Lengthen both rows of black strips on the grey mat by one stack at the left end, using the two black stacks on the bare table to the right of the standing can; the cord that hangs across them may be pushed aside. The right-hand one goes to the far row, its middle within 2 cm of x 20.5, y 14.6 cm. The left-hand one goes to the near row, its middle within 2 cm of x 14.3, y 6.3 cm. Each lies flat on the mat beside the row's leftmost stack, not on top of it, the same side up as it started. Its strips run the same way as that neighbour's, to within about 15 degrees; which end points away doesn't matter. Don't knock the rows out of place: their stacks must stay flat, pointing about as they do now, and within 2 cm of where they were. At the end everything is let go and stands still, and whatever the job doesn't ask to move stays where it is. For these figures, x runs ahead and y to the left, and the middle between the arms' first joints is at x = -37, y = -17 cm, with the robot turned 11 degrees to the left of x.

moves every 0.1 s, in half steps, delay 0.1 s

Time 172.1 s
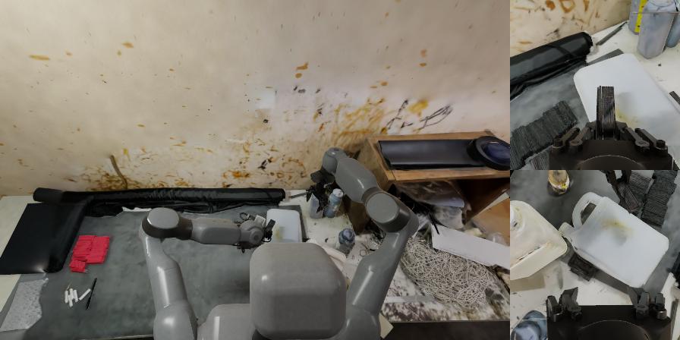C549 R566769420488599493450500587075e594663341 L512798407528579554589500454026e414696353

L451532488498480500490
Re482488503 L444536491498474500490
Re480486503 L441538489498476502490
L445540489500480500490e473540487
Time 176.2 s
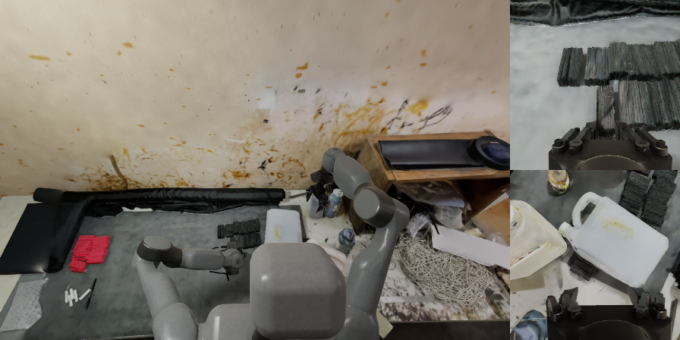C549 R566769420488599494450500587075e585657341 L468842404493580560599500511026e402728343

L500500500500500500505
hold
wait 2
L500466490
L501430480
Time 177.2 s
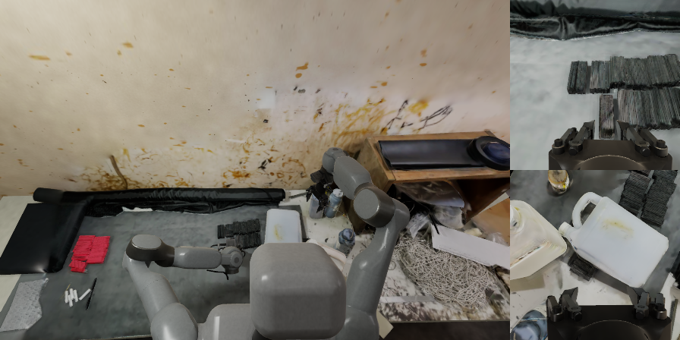C549 R566769420488599494450499587075e585657341 L468826400492580560599501512033e396721341

L500496500
L498496502
L498496502
L498496502
L498496502
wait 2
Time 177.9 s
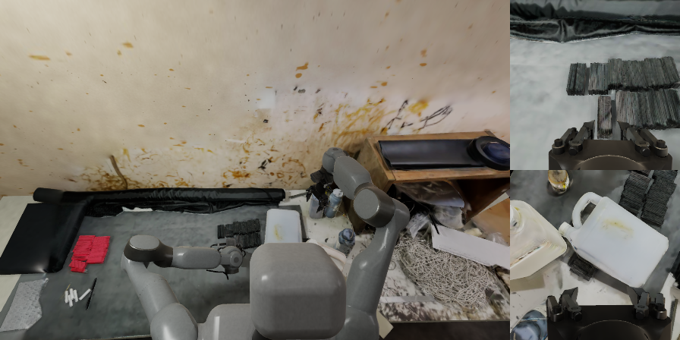C549 R566769420488599494450499587075e585657341 L468824399493580560599500511033e395721340

hold
hold
hold
hold
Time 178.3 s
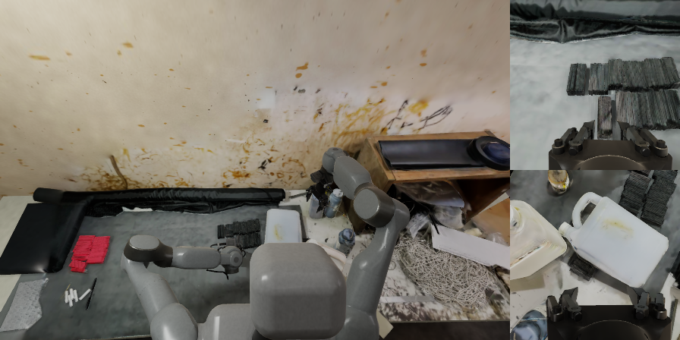C549 R566769420488599494450499587075e585657341 L468824399493580560599500511033e395721340

hold
hold
hold
hold
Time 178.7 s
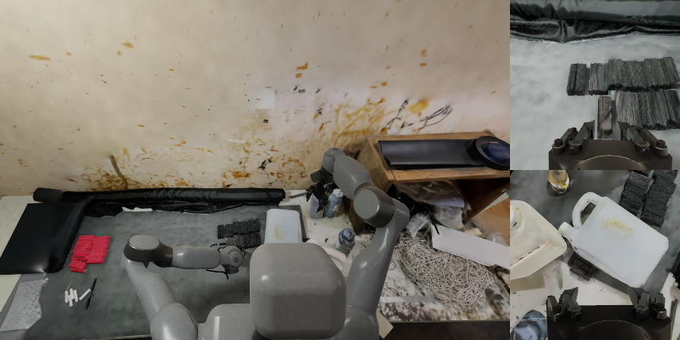C549 R566769420488599494450499587075e585657341 L468824399493580560599500511033e395721340

hold
hold
hold
hold
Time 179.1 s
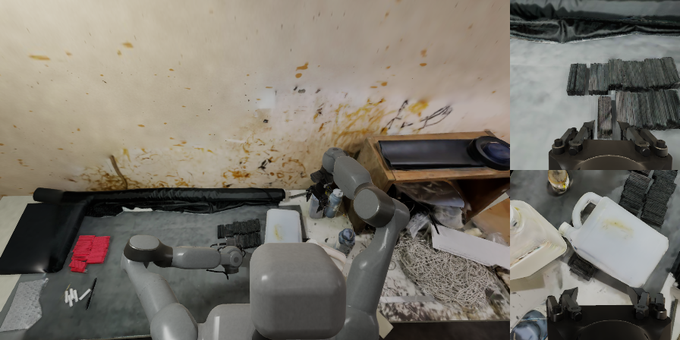C549 R566769420488599494450499587075e585657341 L468824399493580560599500511033e395721340

done
